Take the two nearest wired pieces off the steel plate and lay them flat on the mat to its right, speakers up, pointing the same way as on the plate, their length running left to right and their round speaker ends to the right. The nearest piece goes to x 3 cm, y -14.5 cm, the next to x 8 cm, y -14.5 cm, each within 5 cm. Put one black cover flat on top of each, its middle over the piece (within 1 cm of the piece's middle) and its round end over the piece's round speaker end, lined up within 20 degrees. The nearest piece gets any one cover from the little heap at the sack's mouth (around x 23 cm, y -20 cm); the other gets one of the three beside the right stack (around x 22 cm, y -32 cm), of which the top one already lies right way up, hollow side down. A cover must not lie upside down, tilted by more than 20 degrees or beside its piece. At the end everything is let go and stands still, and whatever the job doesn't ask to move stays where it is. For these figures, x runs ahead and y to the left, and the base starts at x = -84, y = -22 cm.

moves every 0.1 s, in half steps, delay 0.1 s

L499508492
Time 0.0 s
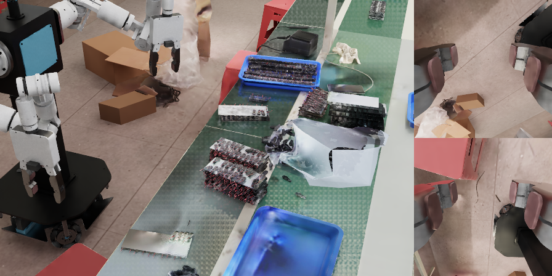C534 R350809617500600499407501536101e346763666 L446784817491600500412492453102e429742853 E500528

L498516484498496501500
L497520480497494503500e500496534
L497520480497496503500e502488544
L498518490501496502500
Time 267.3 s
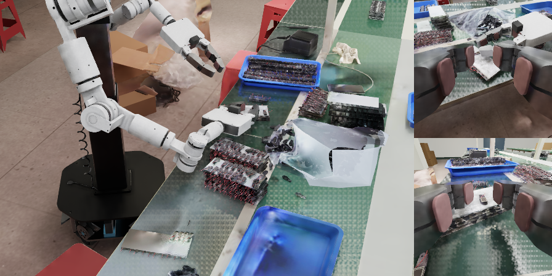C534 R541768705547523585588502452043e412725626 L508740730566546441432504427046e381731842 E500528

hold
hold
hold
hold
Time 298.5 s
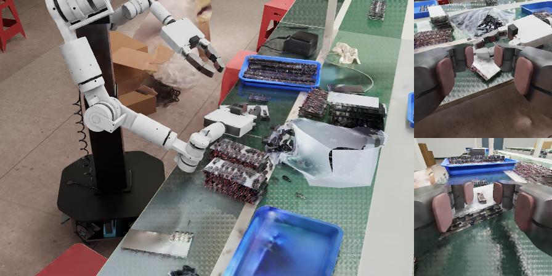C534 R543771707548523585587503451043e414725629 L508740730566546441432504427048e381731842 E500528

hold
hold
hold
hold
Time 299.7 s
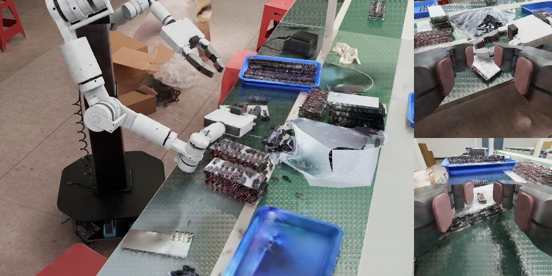C534 R543771707548523585587503451043e414725629 L508740730566546441432504427047e381731842 E500528

R500502500500500500477
hold
hold
hold
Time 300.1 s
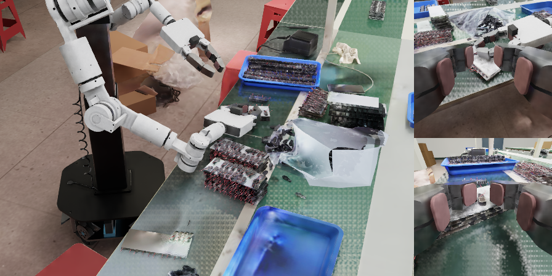C534 R543771707547523585587503451020e414725629 L508740730566546441432504427047e381731842 E500528

hold
hold
hold
hold
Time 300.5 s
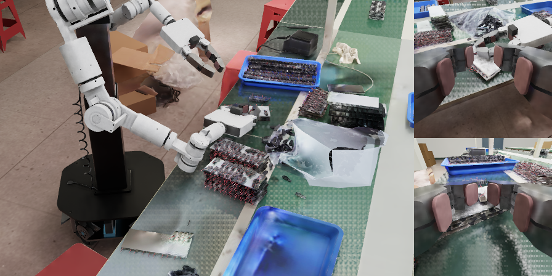C534 R543771707547523585587503451020e414725629 L508740730566546441432504427046e381731842 E500528

hold
hold
hold
hold
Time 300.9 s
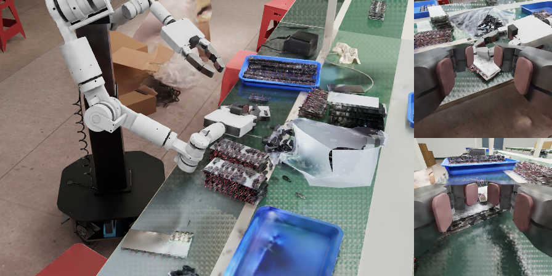C534 R543771707547523585587503451020e414725629 L508740730566546441432504427046e381731842 E500528

hold
hold
hold
hold
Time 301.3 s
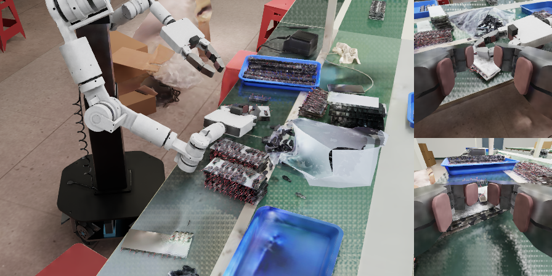C534 R543771707547523585587503451020e414725629 L508740730566546441432504427046e381731842 E500528

hold
hold
hold
hold
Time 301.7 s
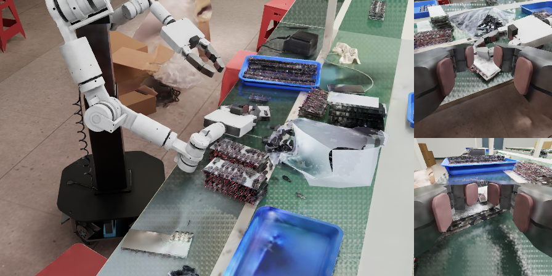C534 R543771707547523585587503451020e414725629 L508740730566546441432504427045e381731842 E500528

hold
hold
hold
hold
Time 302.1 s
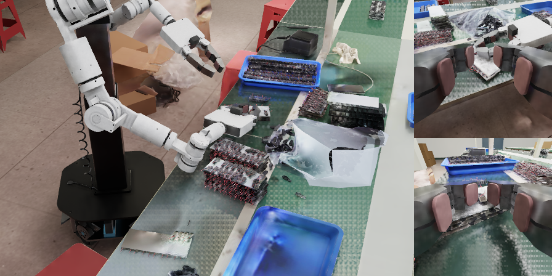C534 R543771707547523585587503451020e414725629 L508740730566546441432504427045e381731842 E500528

hold
hold
hold
hold
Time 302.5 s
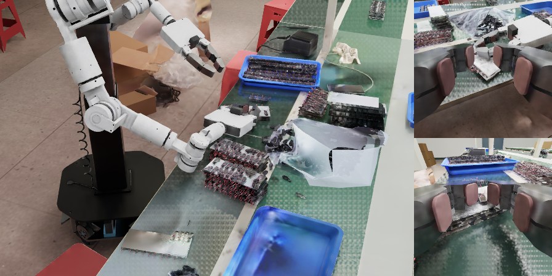C534 R543771707547523585587503451020e414725629 L508740730566546441432504427045e381731842 E500528

hold
hold
hold
hold
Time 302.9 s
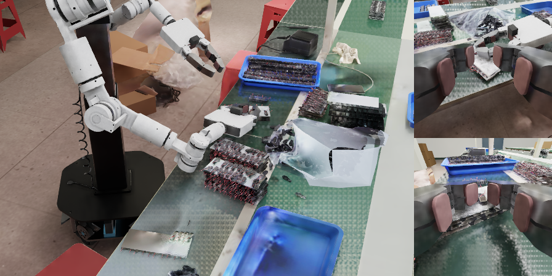C534 R543771707547523585587503451020e414725629 L508740730566546441432504427045e381731842 E500528

hold
hold
hold
hold
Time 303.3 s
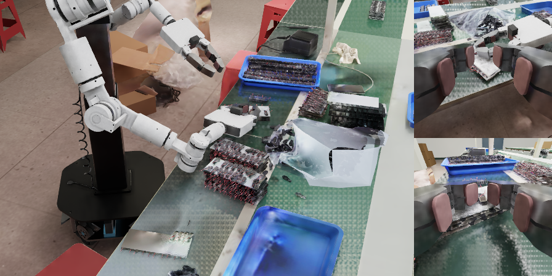C534 R543771707547523585587503451020e414725629 L508740730566546441432504427045e381731842 E500528

hold
hold
hold
hold
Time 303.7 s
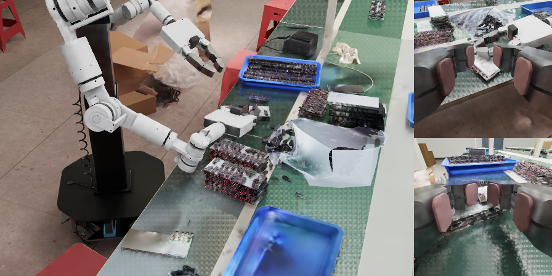C534 R543771707547523585587503451020e414725629 L508740730566546441432504427046e381731842 E500528

hold
hold
hold
hold
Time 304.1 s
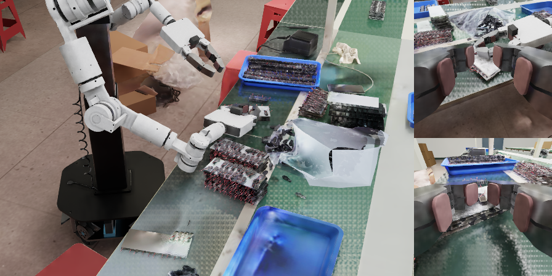C534 R543771707547523585587503451020e414725629 L508740730566546441432504427046e381731842 E500528

hold
hold
hold
hold
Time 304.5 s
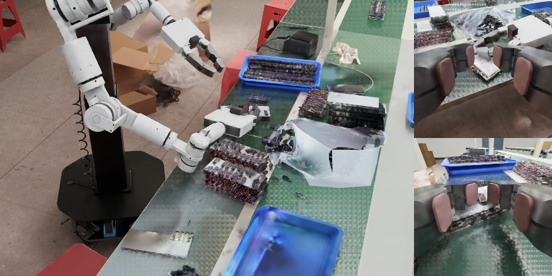C534 R543771707547523585587503451020e414725629 L508740730566546441432504427046e381731842 E500528

hold
hold
hold
hold
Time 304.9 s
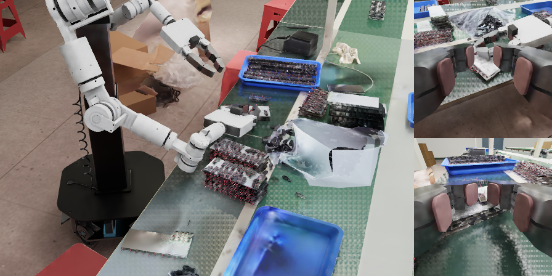C534 R543771707547523585587503451020e414725629 L508740730566546441432504427046e381731842 E500528

hold
hold
hold
hold
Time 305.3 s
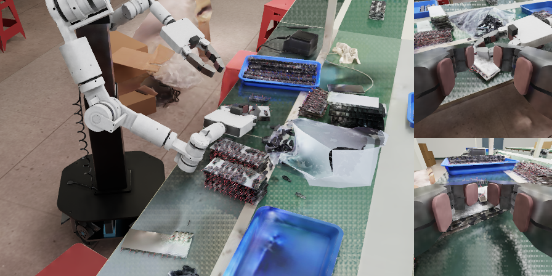C534 R543771707547523585587503451020e414725629 L508740730566546441432504427047e381731842 E500528

hold
hold
hold
hold
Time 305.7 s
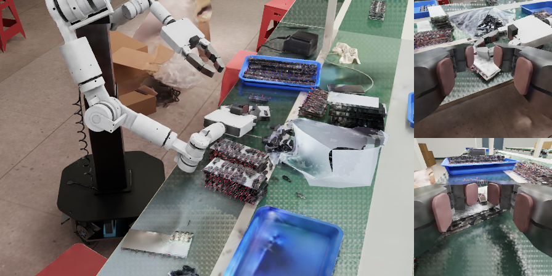C534 R543771707547523585587503451020e414725629 L508740730566546441432504427047e381731842 E500528

hold
hold
hold
hold
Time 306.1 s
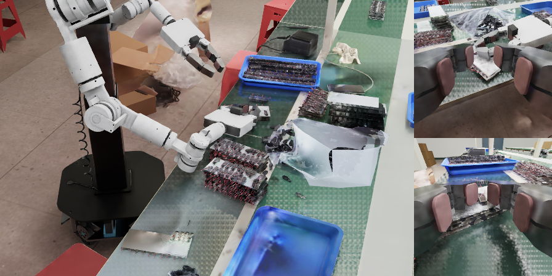C534 R543771707547523585587503451020e414725629 L508740730566546441432504427047e381731842 E500528

hold
hold
hold
hold
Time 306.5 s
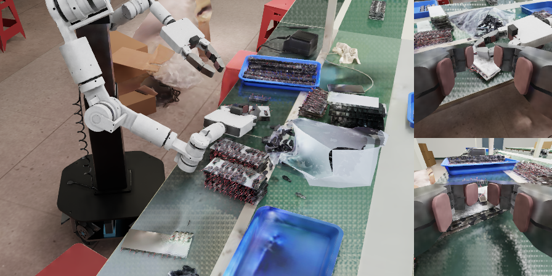C534 R543771707547523585587503451020e414725629 L508740730566546441432504427048e381731842 E500528

hold
hold
hold
hold
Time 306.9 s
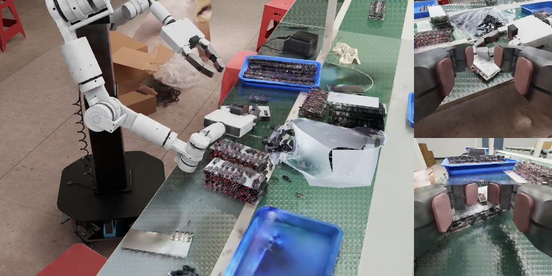C534 R543771707547523585587503451020e414725629 L508740730566546441432504427048e381731842 E500528

hold
hold
hold
hold
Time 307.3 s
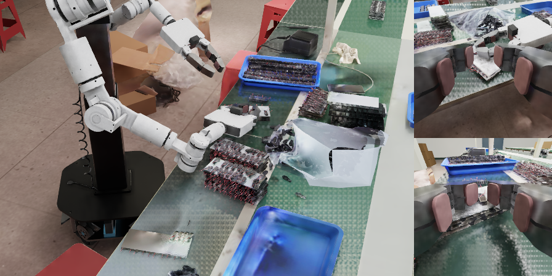C534 R543771707547523585587503451020e414725629 L508740730566546441432504427048e381731842 E500528

hold
hold
hold
hold
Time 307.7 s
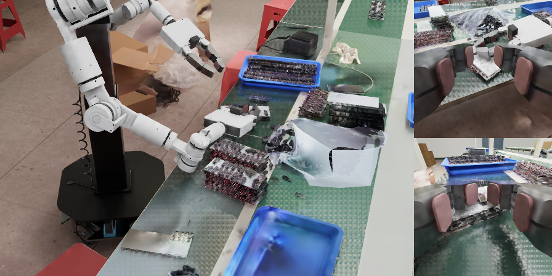C534 R543771707547523585587503451020e414725629 L508740730566546441432504427048e381731842 E500528

hold
hold
hold
hold
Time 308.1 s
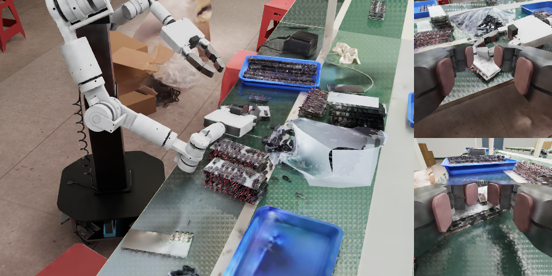C534 R543771707547523585587503451020e414725629 L508740730566546441432504427047e381731842 E500528

hold
hold
hold
hold
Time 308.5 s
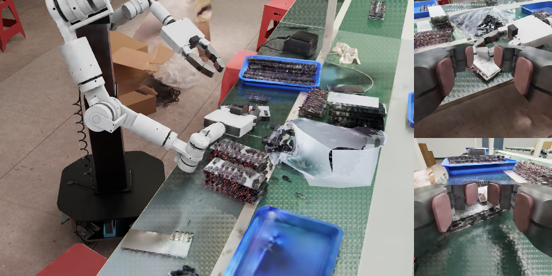C534 R543771707547523585587503451020e414725629 L508740730566546441432504427047e381731842 E500528

hold
hold
hold
hold
